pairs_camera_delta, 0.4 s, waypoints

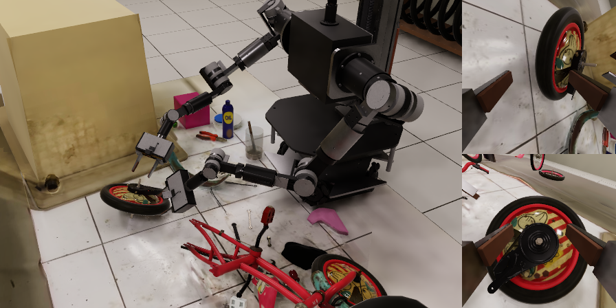R -371 74 1985, -39 83 -39, -92 -33 21, 67. L -269 195 1858, -67 45 59, -27 -89 38, 73. Camera 1373, 0 -83 -56

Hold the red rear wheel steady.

R: position x=+0 y=+1 z=+0 rotation rx=-0.3 ry=+0.2 rz=-0.7 grip=+1 | L: position x=-24 y=+8 z=+36 rotation rx=+3.0 ry=-1.4 rz=+3.5 grip=+1
